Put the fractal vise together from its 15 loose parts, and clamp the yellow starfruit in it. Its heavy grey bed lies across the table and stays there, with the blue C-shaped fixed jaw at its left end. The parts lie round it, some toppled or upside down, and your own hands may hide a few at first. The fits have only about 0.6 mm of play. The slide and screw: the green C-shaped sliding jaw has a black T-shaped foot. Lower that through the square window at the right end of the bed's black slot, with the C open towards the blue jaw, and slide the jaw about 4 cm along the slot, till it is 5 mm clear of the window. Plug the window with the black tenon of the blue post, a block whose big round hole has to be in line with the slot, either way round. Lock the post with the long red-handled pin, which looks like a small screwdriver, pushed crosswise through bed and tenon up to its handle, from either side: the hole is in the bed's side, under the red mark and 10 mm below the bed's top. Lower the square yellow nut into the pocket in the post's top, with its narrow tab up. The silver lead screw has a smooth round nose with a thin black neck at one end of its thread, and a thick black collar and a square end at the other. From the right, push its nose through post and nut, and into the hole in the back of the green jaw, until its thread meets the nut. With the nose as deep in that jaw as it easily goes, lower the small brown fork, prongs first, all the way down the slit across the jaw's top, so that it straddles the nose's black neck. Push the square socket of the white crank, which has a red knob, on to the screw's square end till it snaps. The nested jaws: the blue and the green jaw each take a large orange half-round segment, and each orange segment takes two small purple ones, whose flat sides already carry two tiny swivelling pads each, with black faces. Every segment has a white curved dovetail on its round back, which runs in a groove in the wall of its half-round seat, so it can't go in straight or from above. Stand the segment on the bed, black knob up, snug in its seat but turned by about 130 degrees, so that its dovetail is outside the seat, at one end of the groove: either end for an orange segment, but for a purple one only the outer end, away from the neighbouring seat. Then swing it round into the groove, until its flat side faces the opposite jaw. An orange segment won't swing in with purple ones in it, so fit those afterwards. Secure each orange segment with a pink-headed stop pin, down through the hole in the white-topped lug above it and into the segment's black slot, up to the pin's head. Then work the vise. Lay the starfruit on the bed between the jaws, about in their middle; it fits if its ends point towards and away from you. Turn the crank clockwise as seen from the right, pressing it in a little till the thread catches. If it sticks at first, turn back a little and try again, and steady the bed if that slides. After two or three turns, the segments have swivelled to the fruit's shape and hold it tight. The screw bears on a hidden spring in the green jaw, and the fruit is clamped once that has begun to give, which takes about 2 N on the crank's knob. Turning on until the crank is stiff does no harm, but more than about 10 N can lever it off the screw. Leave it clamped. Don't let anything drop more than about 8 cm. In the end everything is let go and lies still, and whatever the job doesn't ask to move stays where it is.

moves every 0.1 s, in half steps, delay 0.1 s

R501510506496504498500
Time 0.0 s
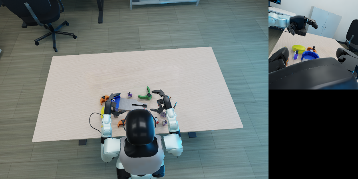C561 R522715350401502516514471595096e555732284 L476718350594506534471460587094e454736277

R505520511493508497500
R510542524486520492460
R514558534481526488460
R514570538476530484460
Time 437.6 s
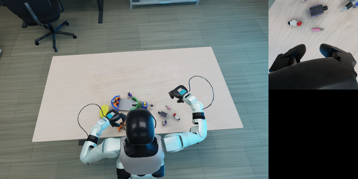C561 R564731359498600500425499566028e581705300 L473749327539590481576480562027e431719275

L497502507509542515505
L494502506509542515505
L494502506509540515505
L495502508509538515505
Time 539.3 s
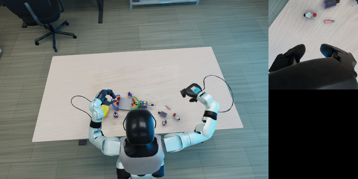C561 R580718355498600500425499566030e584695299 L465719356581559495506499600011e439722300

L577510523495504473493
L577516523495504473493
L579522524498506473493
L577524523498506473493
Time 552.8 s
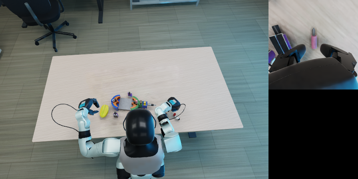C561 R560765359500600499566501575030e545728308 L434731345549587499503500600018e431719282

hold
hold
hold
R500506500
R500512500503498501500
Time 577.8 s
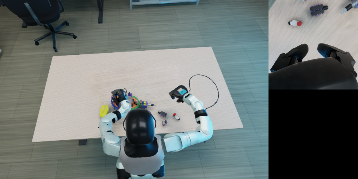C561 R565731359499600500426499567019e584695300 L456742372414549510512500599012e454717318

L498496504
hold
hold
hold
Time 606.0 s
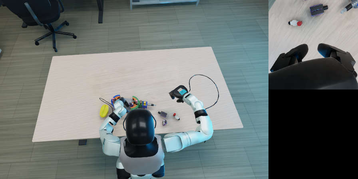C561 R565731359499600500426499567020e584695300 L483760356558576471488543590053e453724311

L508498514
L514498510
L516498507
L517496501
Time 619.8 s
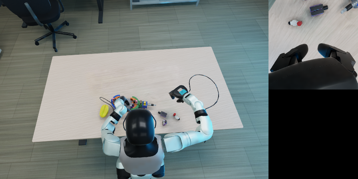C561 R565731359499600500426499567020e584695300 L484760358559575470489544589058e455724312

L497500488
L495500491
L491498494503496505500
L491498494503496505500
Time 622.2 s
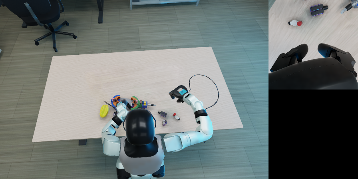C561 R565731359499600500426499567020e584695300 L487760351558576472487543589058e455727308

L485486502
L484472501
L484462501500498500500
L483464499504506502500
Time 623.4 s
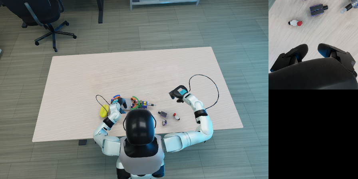C561 R565731359499600500426499567020e584695300 L477753350542585469515528595033e443724303

L469496500519530507500
L468496501520532506500
L465498500520532506500
L465498500518532506500
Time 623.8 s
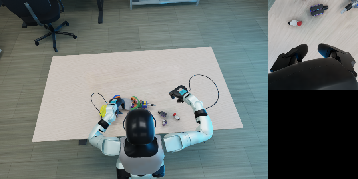C561 R565731359499600500426499567020e584695300 L472753350532590471534518592032e438722299

L465498500518528506500
L465498500518530506500
L464498499519530507500
L464496499518530506500
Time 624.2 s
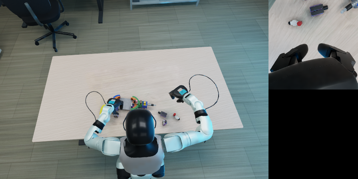C561 R565731359499600500426499567020e584695300 L467753350522594475552511585032e434718296

L467498499517526504500
L472498501514518503500
L475498501511516503500
L473496502511514503500
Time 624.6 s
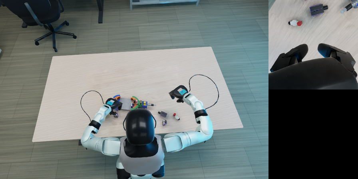C561 R565731359499600500426499567020e584695300 L463753349515597480565505575032e431715294

L471496502512514504500
L477494505509508504500
L479496504507506503500
L479496504507504503500
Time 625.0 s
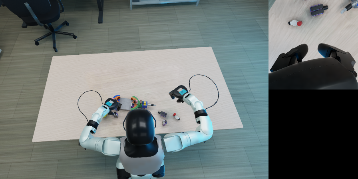C561 R565731359499600500426499567020e584695300 L461753349512598484573502569032e430713294

L480496503506502501500
L484494505
L487496506
L487496506503494501500
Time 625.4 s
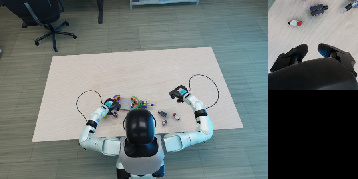C561 R565731359499600500426499567020e584695300 L460754348511598485575501566032e429713294

L487494506503494501500
L487494506503494501500
L491496505
L495498503
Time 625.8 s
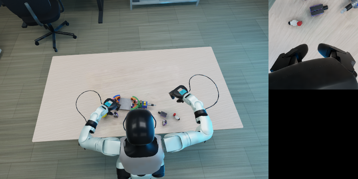C561 R565731359499600500426499567020e584695300 L459753349511599486575501566032e429712294

L496500500
hold
hold
hold
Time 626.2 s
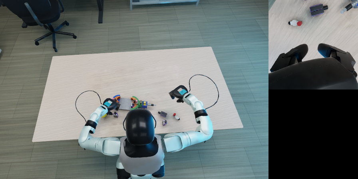C561 R565731359499600500426499567020e584695300 L459753349511599487574501567032e429712294

hold
L503506501498502501500
L503510501498504501500
L504520500499506503500
L508522497498508501500
L508522497500506500500
L506518499500506500500
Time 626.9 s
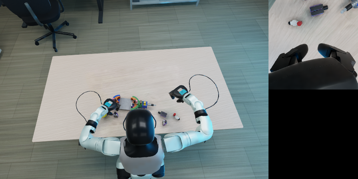C561 R565731359499600500426499567020e584695300 L459756349510599486575502566032e430713294

L506518499
L507520496
L508514497
L506510499
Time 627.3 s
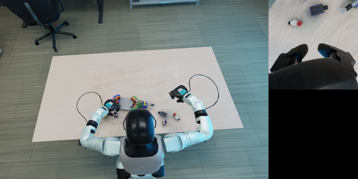C561 R565731359499600500426499567020e584695300 L459758349510599486576502565032e430714295

L505510497
L505506497498502501470
L505504497500502500470
L505504497500502500481
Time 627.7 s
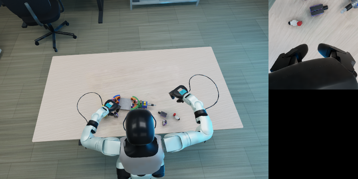C561 R565731359499600500426499567020e584695300 L459759349509599487576502565017e431715295

L505502497500502500493
L505504497497502499493
L505504497497502499493
L503504498
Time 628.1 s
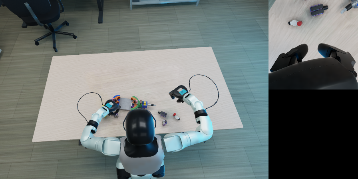C561 R565731359499600500426499567020e584695300 L460759349509599487576501565011e431715295

L501504497
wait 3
L501494497
L501484497
L502450499500498500493
L503418505
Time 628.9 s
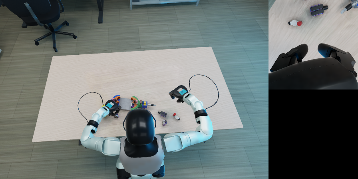C561 R565731359499600500426499567020e584695300 L460759348508598485577504564011e430714295

L511404517503486498493
L521406522505480497493
L531428535505468497493
L535448542505460497493
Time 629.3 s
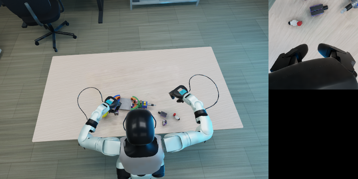C561 R565731359499600500426499567020e584695300 L462746350509599485572504569011e429712295

L539472549505454497493
L537486548506452501493
L534492547504452502493
L533492546504454502493
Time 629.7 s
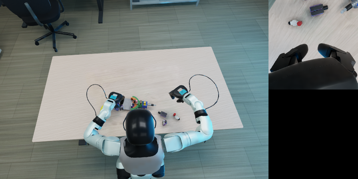C561 R565731359499600500426499567020e584695300 L471741357515598489553502585011e435716302

L531494547504454502493
L529496548505452504493
L528498546505452504493
L526496543507456503493
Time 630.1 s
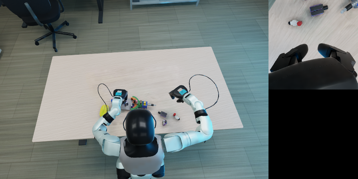C561 R565731359499600500426499567020e584695300 L478741364517598492530502595011e445719310

L513496532505468504493
L507498526505474504493
L508500524507480503493
L513498525507482503493
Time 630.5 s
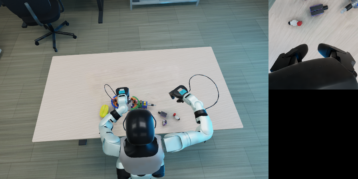C561 R565731359499600500426499567020e584695300 L482742368517598495512503599011e453719316

L509496523508484505493
L508494521508486505493
L507496519508490502493
L506498517508492502493
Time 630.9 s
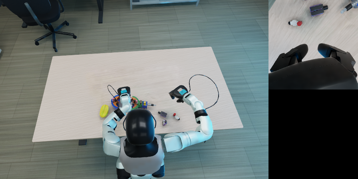C561 R565731359499600500426499567020e584695300 L484744371517598496503503600011e458719317

L506498517508492502493
L504494514507494503493
L501490513508498502493
L499486510508500502493
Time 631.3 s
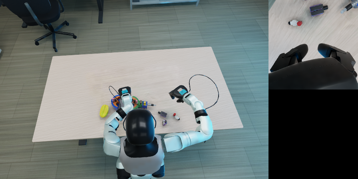C561 R565731359499600500426499567020e584695300 L485746372517598497499503600011e461720318

L501486509508502502493
L503488508507500503493
L503488508507500503493
L501488506506500501493
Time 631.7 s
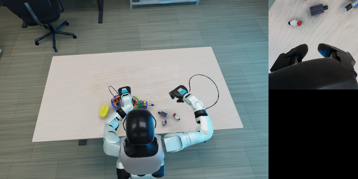C561 R565731359499600500426499567020e584695300 L485745372517599498498502600011e461720318

L500492504
L501494502
L499496503
hold
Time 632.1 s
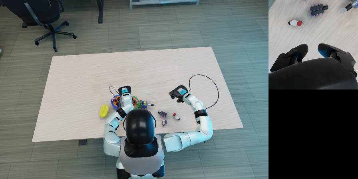C561 R565731359499600500426499567020e584695300 L485744373517599500499500600011e461719318

hold
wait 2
L500500500499498503493
L498498501498496504493
L497498499497492507493
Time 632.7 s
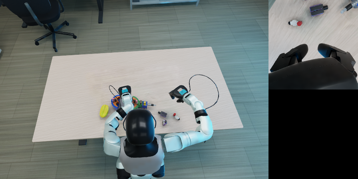C561 R565731359499600500426499567021e584695300 L485744373516599501498499600011e462719318

L501502497495490508493
L501502497495490508493
L501502497496492505493
L501502497498496504493
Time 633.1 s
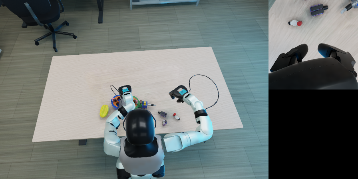C561 R565731359499600500426499567021e584695300 L484743373512599500493501600011e463718320

L502504496
L502504499
hold
hold
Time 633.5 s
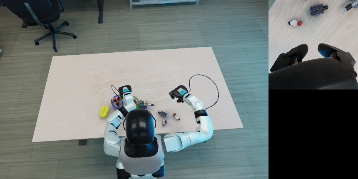C561 R565731359499600500426499567021e584695300 L484743373510599500491501600011e464717320

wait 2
L502506499
L502510499
L502516499499500498493
L500520500
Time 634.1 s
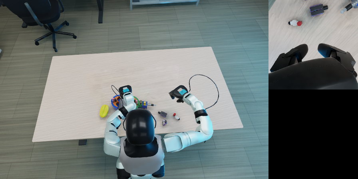C561 R565731359499600500426499567021e584695300 L485744373510599500491501600011e464718320

L499516498
L499516498
L499518498
L499516498
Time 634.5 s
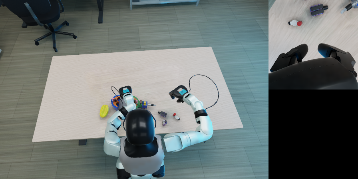C561 R565731359499600500426499567021e584695300 L485746373511599500491501600011e465719319

L501516497
L501518497
L501518497
L502518499
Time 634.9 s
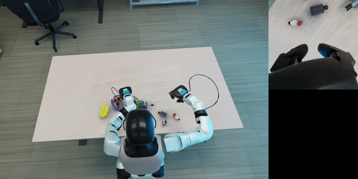C561 R565731359499600500426499567021e584695300 L485749373511599500491501600011e466720318

L501518497
L501516497
L499516498
L501518497
